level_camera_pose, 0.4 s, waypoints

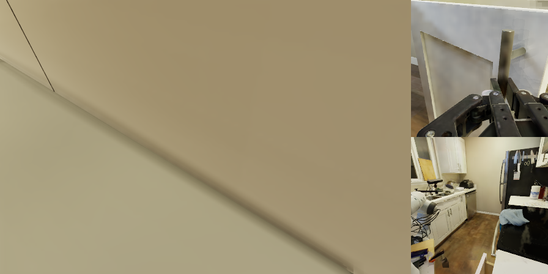R 234 1430 1552, 14 14 98, 99 -1 -14, 13. Camera 1119, 0 66 75, 100 0 0
R558858638514514598599499486013

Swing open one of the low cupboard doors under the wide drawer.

R552856629496510599600495504028
